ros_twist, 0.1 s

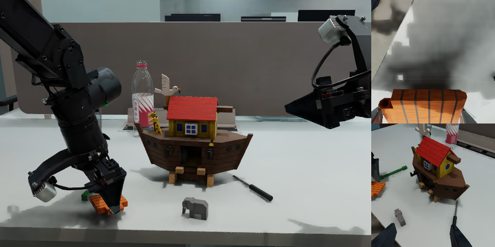R 244 -169 206, 71 63 -32, 66 -75 -1, 49. L 294 137 33, 14 -21 -97, 84 55 0, 68. Camera -223 -18 306, 96 4 -26, 4 -100 0

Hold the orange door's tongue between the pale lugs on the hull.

right_twist: {linear: {x: 0.000, y: 0.000, z: 0.000}, angular: {x: 0.00, y: 0.00, z: 0.00}}
right_gripper: {position: 0.050}
left_twist: {linear: {x: -0.030, y: 0.000, z: -0.038}, angular: {x: 0.00, y: 0.00, z: 0.00}}
left_gripper: {position: 0.028}
